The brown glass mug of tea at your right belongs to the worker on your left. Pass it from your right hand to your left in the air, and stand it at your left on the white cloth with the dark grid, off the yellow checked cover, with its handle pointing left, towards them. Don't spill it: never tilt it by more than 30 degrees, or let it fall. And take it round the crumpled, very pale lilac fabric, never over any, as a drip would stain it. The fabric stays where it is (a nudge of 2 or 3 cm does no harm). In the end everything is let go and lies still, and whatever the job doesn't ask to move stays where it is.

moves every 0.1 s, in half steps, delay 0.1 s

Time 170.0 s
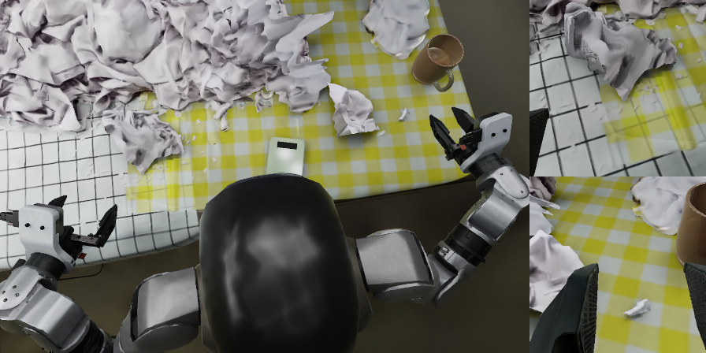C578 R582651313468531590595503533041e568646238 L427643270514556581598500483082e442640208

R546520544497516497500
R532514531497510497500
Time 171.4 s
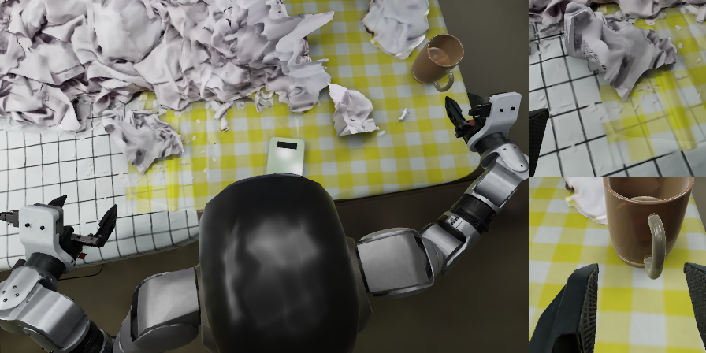C578 R595660325483537592598503517041e571645250 L427643270514556581598500483082e442640208

R500486508
R500486508
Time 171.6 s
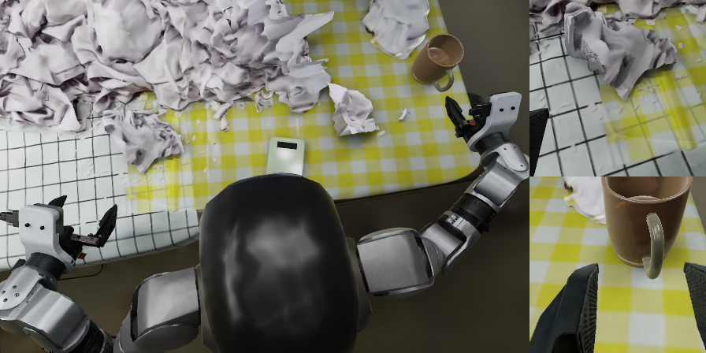C578 R595660325483537592599503517041e571645250 L427643270514556581598500483082e442640208

R500484506
R500486506
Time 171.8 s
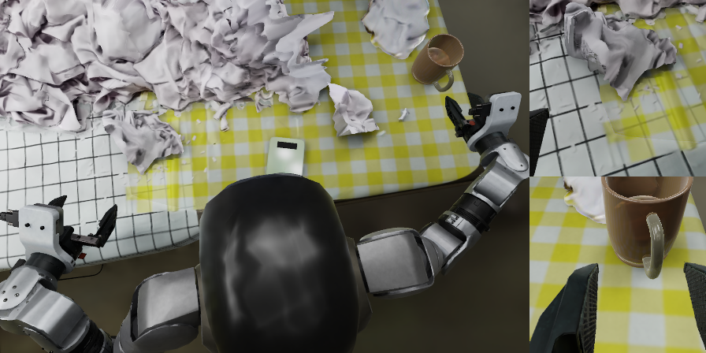C578 R595660325483537592599503517041e571645250 L427643270514556581598500483082e442640208

R500488506
R499492504
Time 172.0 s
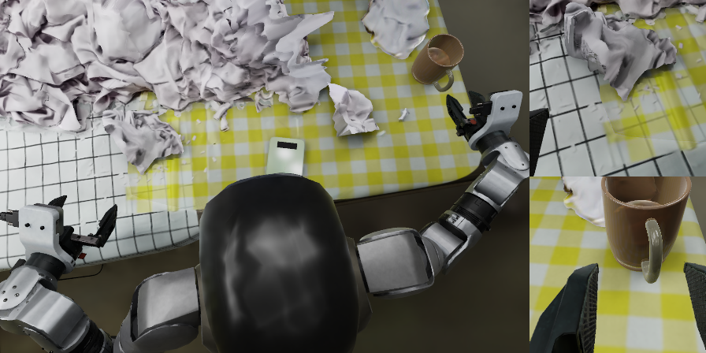C578 R595659325483536592598502517041e571644250 L427643270514556581598500483082e442640208

R500496502
hold
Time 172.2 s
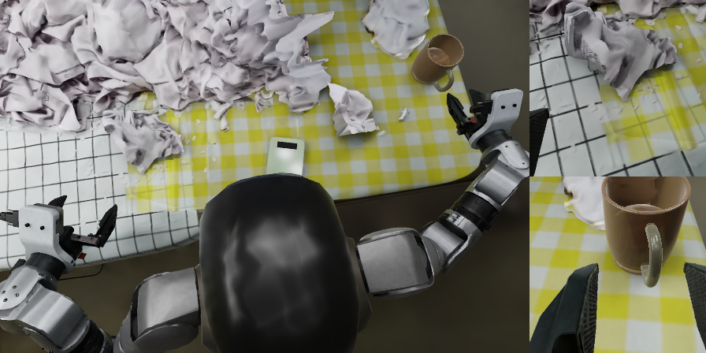C578 R595658326483536592598501518041e571644250 L427643270514556581598500483082e442640208

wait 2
R502516518487504499509
R503532536472506497509
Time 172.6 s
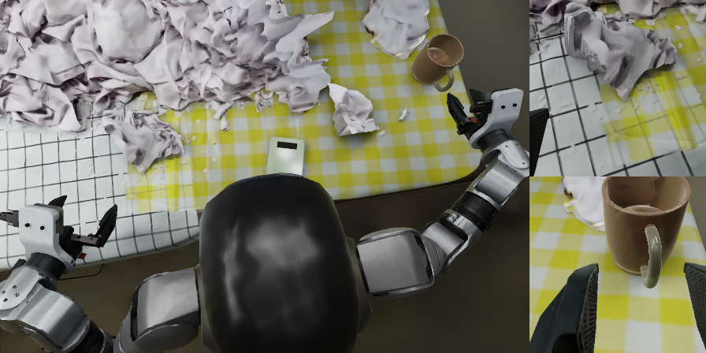C578 R595658326483536592598501518043e571644251 L427643270514556581598500483082e442640208

R504552549462506495506
R503564545460506496500
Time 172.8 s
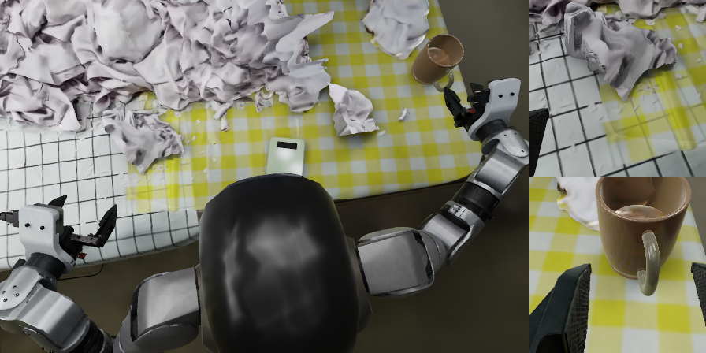C578 R595659331485543589599500516049e572642255 L427643270514556581598500483082e442640208

R501560529467506498500
R501554520473504499500
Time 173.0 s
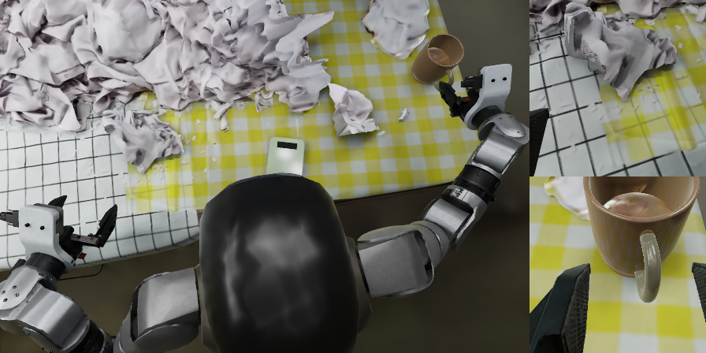C578 R595664335487552585599501515049e572640261 L427643270514556581598500483082e442640208

R498546517479502499500
R499538519483502498500
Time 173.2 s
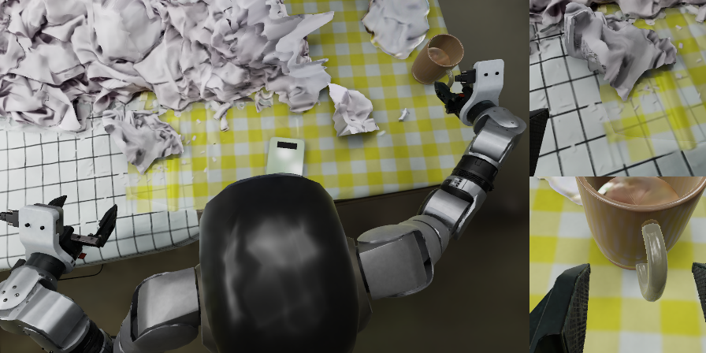C578 R595668337488558581599502514049e572638264 L427643270514556581598500483082e442640208

R500532515485502498500
R500520506489500497500
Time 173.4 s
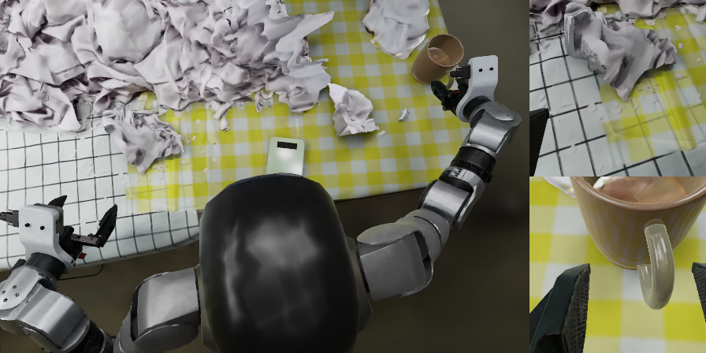C578 R595671339489561578599502513049e572636267 L427643270514556581598500483082e442640208

R499516504491500498500
R498514507494500500500
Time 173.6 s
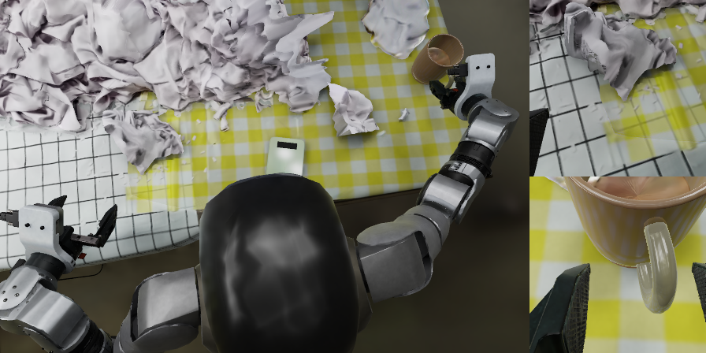C578 R595672339489564576599502513049e571635269 L427643270514556581598500483082e442640208

R499514511494500500500
R498514509493500498500
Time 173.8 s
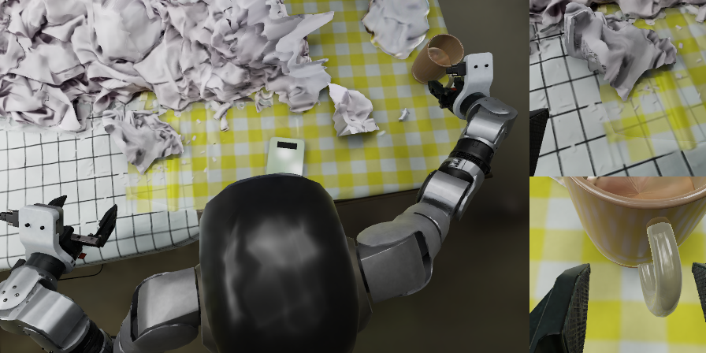C578 R595673340489565575599502512049e571634271 L427643270514556581598500483082e442640208

R500514506493498498500
R498514507
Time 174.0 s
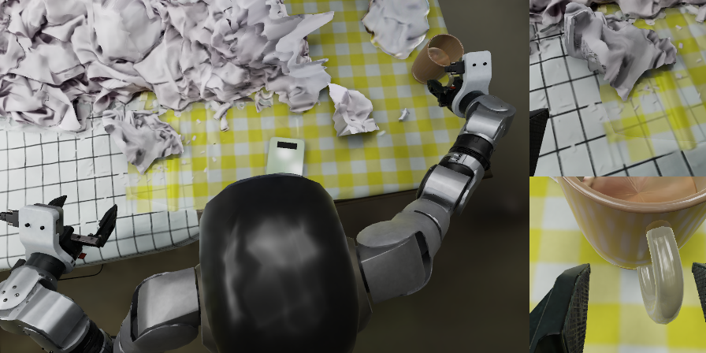C578 R595674341490566574599502512049e571633273 L427643270514556581598500483082e442640208

R498512507
R497510503496500499460
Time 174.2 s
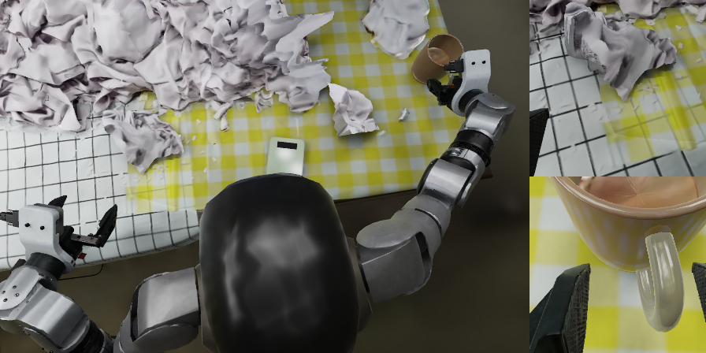C578 R595675341490567574599502513049e570631275 L427643270514556581598500483082e442640208

R498504500498500499460
R498500500498500499464
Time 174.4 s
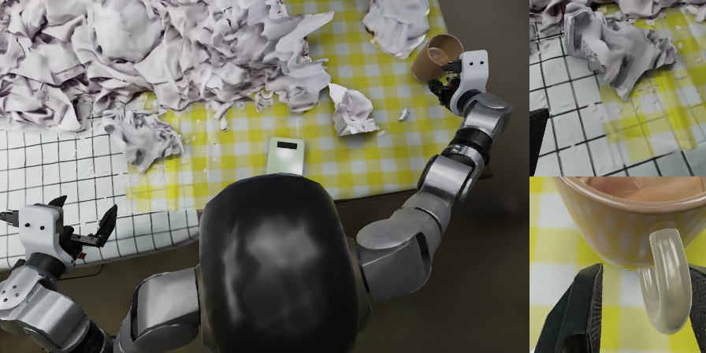C578 R595676341490568573599501512027e570630275 L427643270514556581598500483082e442640208

R497498503500498500483
R495500503500498500491
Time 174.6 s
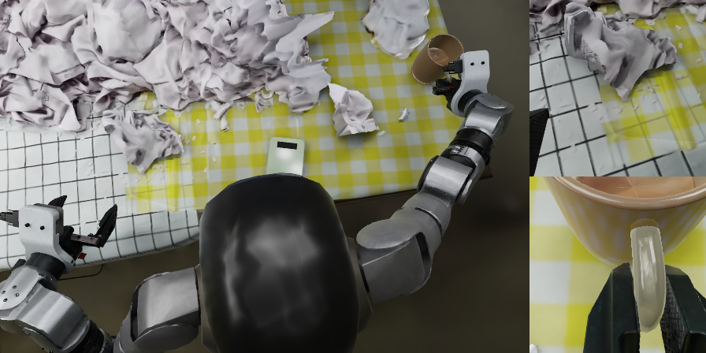C578 R595676341491568573599501512010e570630275 L427643270514556581598500483082e442640208

R495500503500498500491
R495500503500498500491
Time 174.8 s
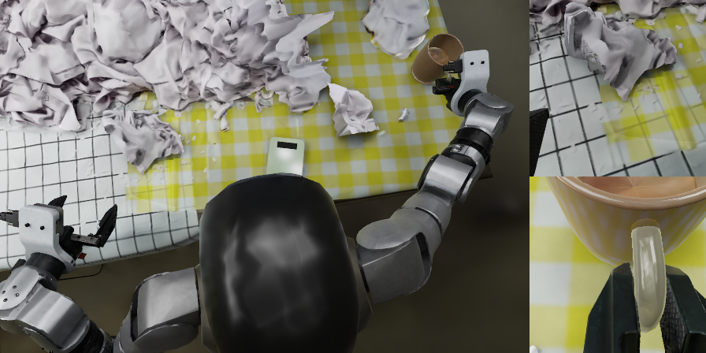C578 R595676341491568573599501512010e570630276 L427643270514556581598500483082e442640208

R496500501
R496500501
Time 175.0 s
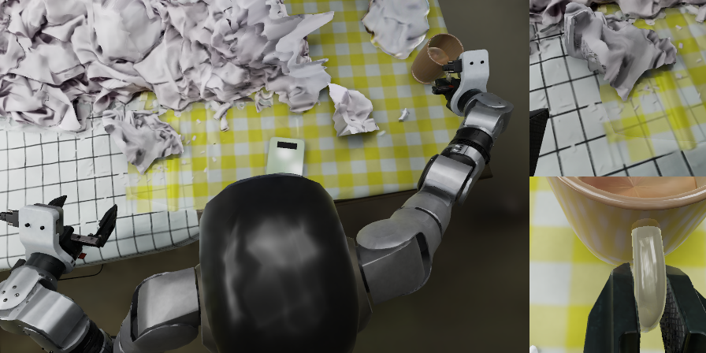C578 R595676342491568573599500512010e570630276 L427643270514556581598500483082e442640208

hold
hold
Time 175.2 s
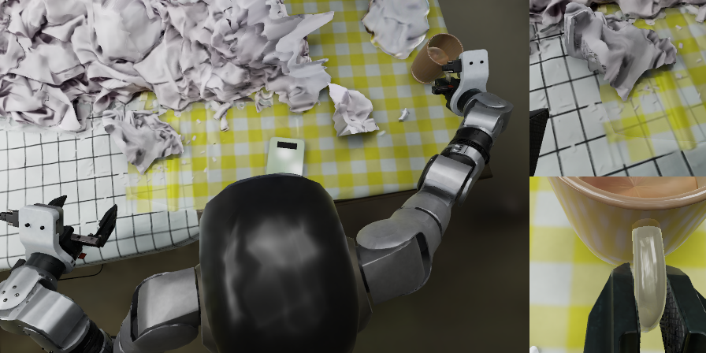C578 R595676342491568573599500512010e570630276 L427643270514556581598500483082e442640208

hold
R500490498
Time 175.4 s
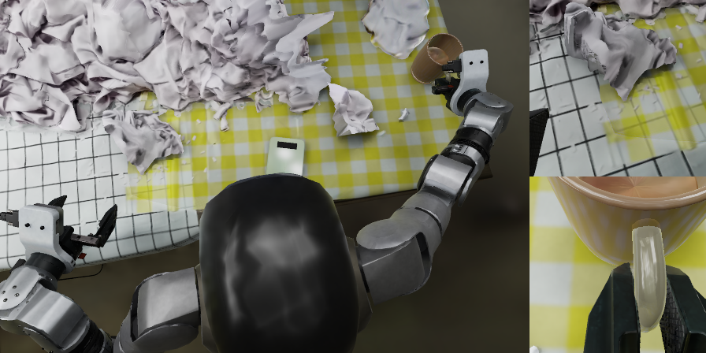C578 R595676342491568573599500512010e570630276 L427643270514556581598500483082e442640208

R500478494
R501472487
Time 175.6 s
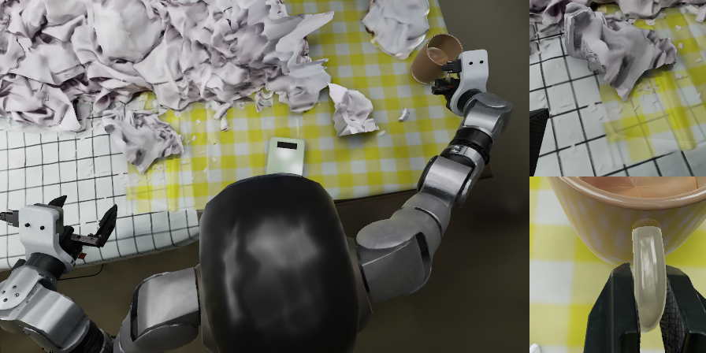C578 R595676341490569572599500513010e570631275 L427643270514556581598500483082e442640208

R504466483
R504462484506502500492 Le500486485
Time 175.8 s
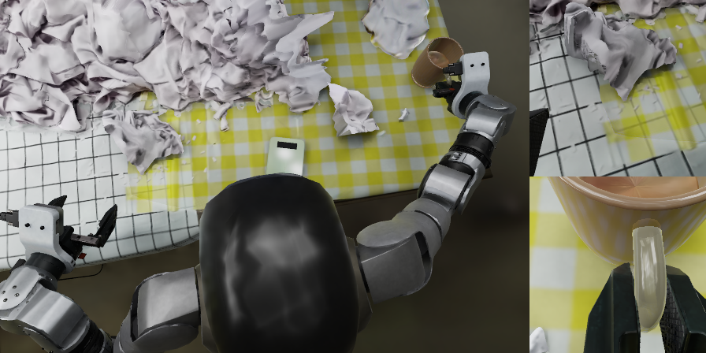C578 R595676338490571570599501513010e571633272 L427643270514556581598500483082e442640207

R505458486508502500492 Le500484484
R504456491511500501492
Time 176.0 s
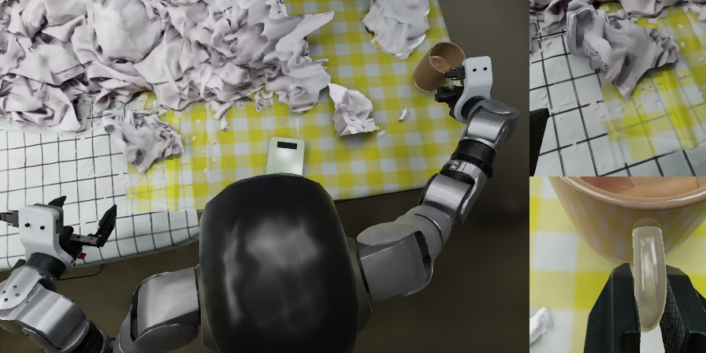C578 R595675335491571569599501512010e572635269 L427643270514557581599500483082e442639207

R505460488511500501492 L499496502
R508466484508500500492
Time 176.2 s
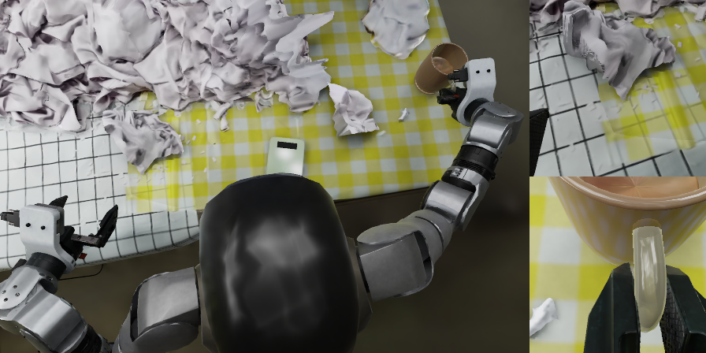C578 R595673334490571570599502513010e573636266 L427643270515557581598500482082e442638206

R511470479508500498492
R509470479508500500492
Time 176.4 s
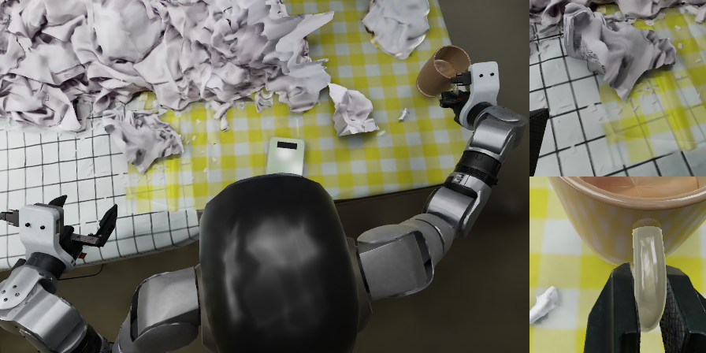C578 R596672331490571570599502513010e574637264 L427643271514556581598500482082e442638206

R510470481510500500492 Le500488490
R509470479510500500492 Le500488490
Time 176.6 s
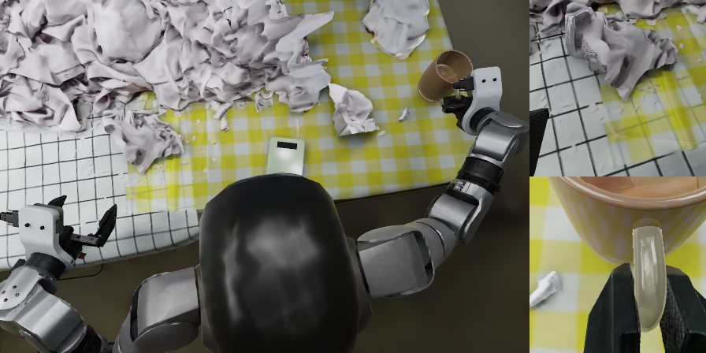C578 R596671328490571570599502513010e574637261 L427643270514556581599500483082e442638205

R509472477508500500492
R509474477508500500492
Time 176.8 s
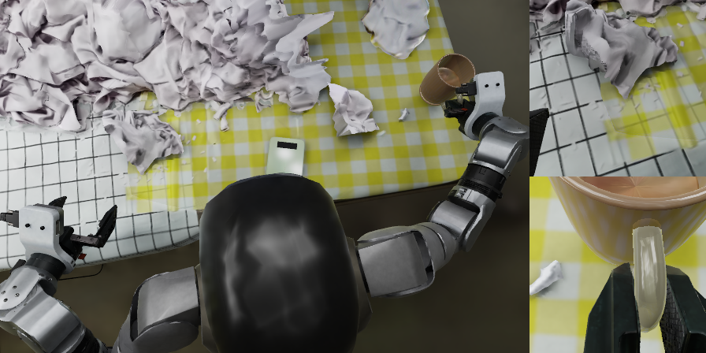C578 R596670326489571570599502513010e575638258 L427643270514557581599500483082e442637205

R509474477508500500492
R510474475508500498492
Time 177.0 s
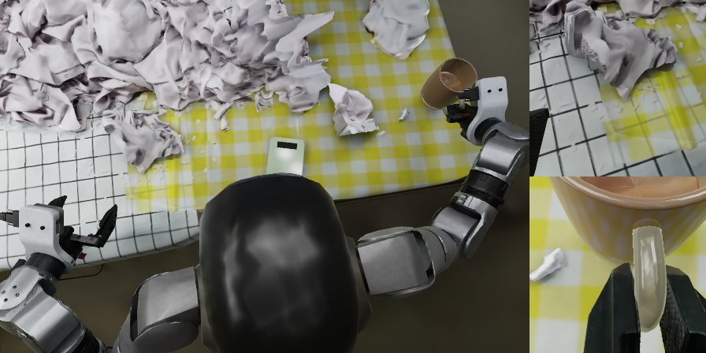C578 R596670323489571570599502514010e575638256 L427643270514557581598500483082e442637205

R508474475508500498492
R506474476508500498492
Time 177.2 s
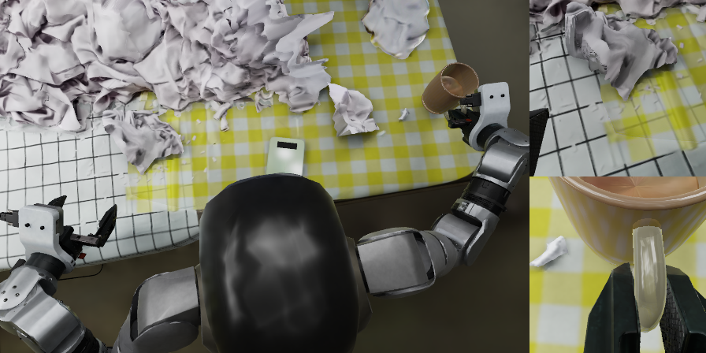C578 R597669320488571570599502514010e575639253 L427643270514556581599500483082e442637205

R504476474508500500492
R505476472508500498492
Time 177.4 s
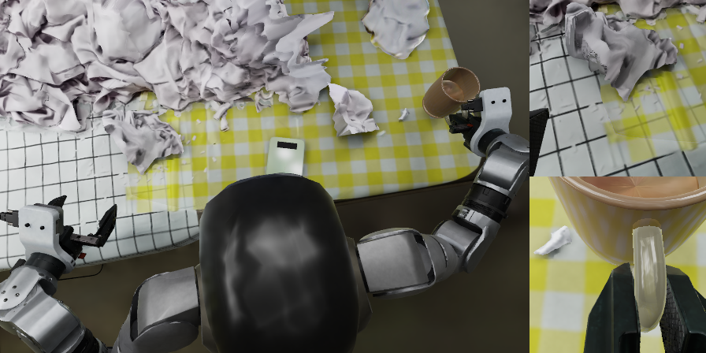C578 R596669317488570570599502515010e576639250 L427643270514556581599500483082e442637204

R506476474508500498492
R504476474508498498492 L504500501500502500500
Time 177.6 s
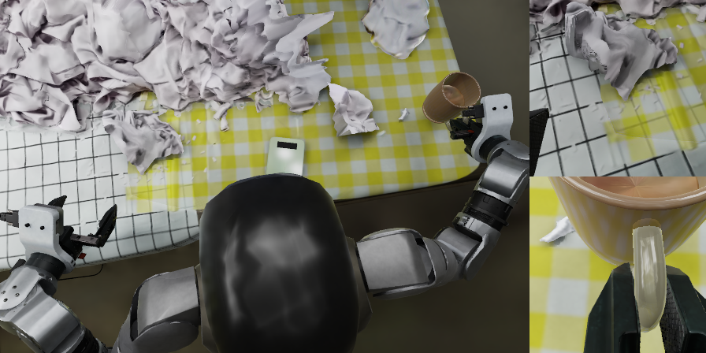C578 R596668315487570570599503515010e576639248 L427643270514556581599500483082e442637204

R500478475508494498492 L509500502502504500500e502492491
R497480472506492499492 L511502503502506500500e502492491
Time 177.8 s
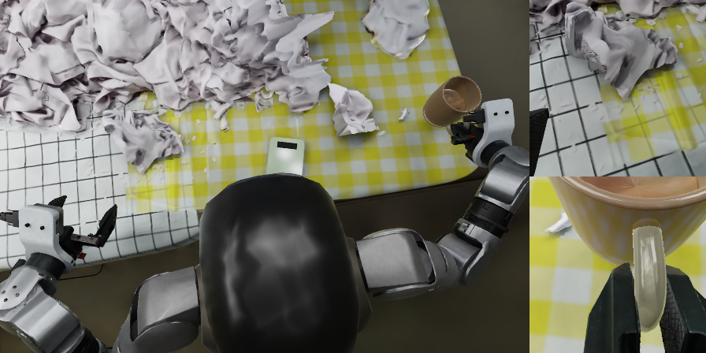C578 R596668312486570570599503516010e575640245 L427643270514556581598500483082e442637204

R498478474508492498492 L513502503502508500500
R498478474508492498492 L514502505502508500500
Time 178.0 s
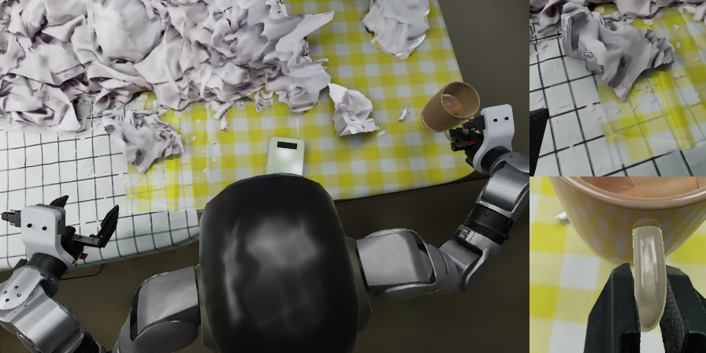C578 R595667309484570570598503519010e575640243 L428643271515556581598501481082e442636203

R496480474507492496492 L516504504501508498500
R493480473507488496492 L517504504501510498500
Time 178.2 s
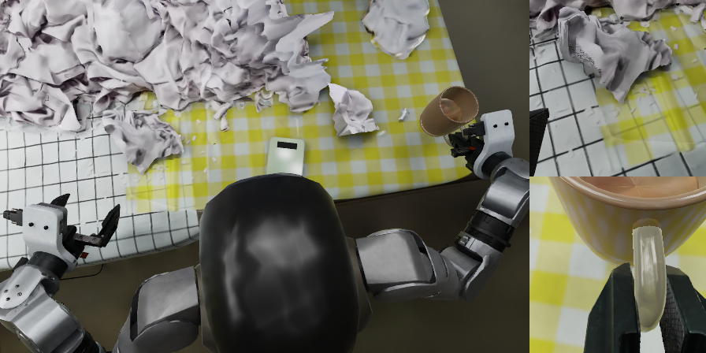C578 R594667307482570570598503522010e575640240 L428643271517555582598501479082e442636203

R491480473505488497492 L519504503501510498500
R491480473506486499492 L519504503501510498500
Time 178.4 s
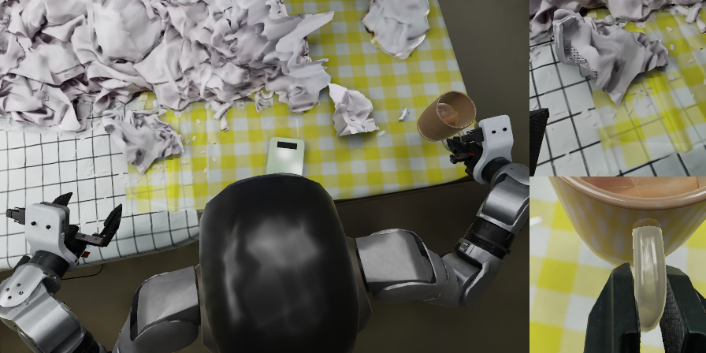C578 R592667304479569569597503526010e575639238 L429643271519555581597501477082e442636203

R492482475506488499492 L519504503501510498500
R489484474508486498492 L524506504503512497500
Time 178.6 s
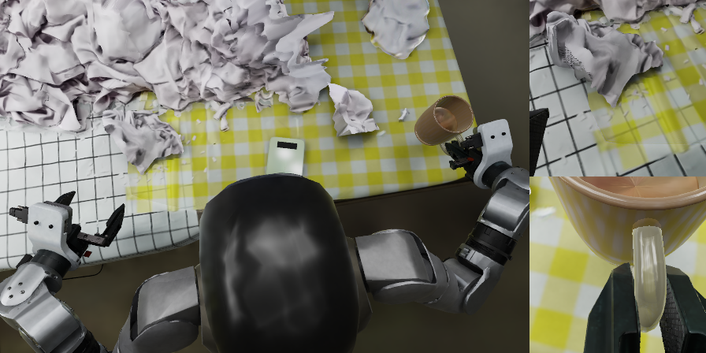C578 R591666302476569568595503530010e575639236 L431643271521555581597501475082e443636203

R487484474507484496492 L526506506503514497500
R485482475505482497492 L528506505503516497500
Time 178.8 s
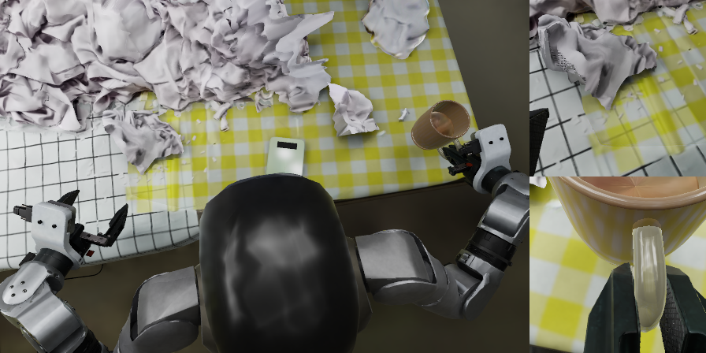C578 R589666299473569567594503534010e574639234 L432644272523554581596501472082e443637203

R488482476505482497492 L526504506504516499500e501496496
R488484478506482499492 L531504507504518499500e501496496
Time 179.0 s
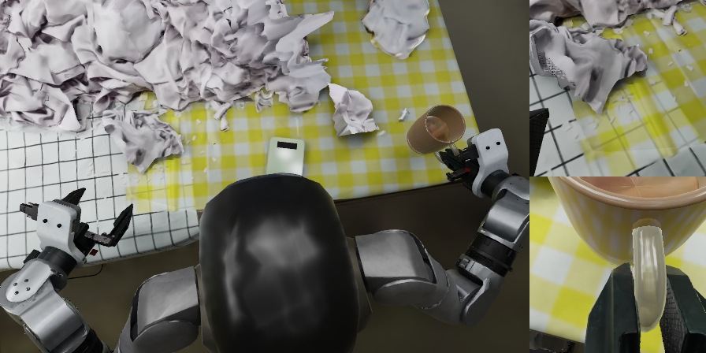C578 R587665297469569566591503540010e574638232 L434644272527553580595501468082e443637203

R491486482506480499492 L535506508503520497500
R494488483504482499492e510476481 L537506509505520497500
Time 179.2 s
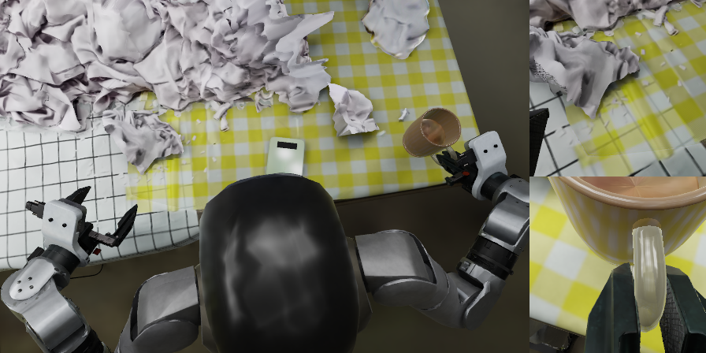C578 R584665296464568564588503547010e574638231 L436644273531552580593501463082e443636202

R496490483504482499492e512472481 L537506509505520495500
R490488484504480499492 L539506509505522495500
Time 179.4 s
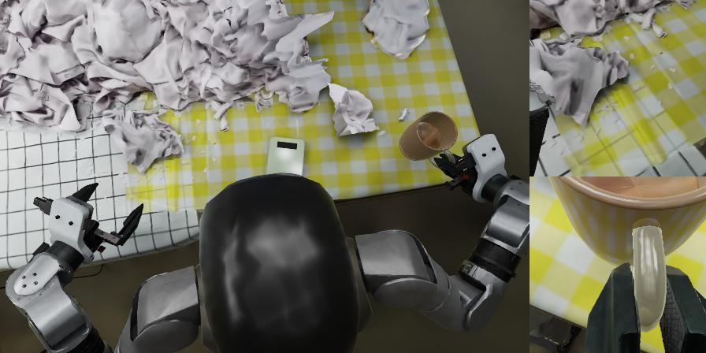C578 R583665294460568562585503552010e574637230 L439645274535551579591501458082e443637203

R489488488506480500492 L537506507503520497500
R488488486504480499492 L537506507503520497500
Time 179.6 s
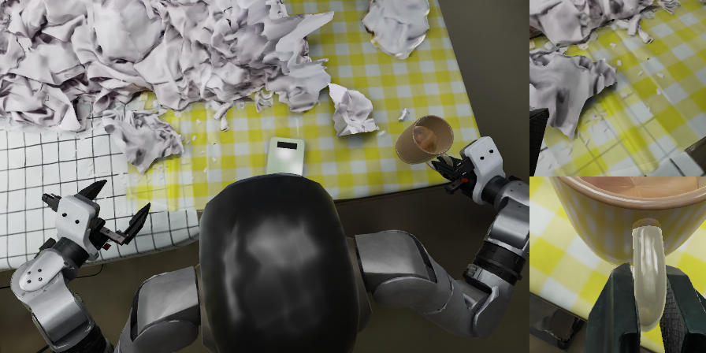C578 R582664293456568559582503558010e575635229 L442645274541549577588500453082e443637203

R490488486504478499492e512472491 L537506507503522497500
R490488486504480499492e516468490 L539506507505522497500
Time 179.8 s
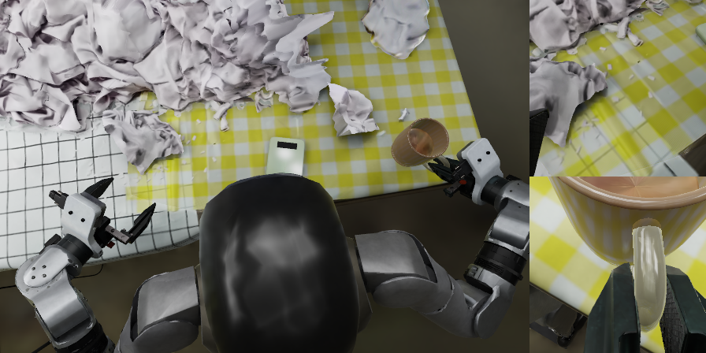C578 R580664291452567556577503563010e576634228 L444645275545548575586500449082e443638204

R487488489504478499492 L537506507505522497500e494496501
R480488493506478500492 L537506507503520497500e492496502
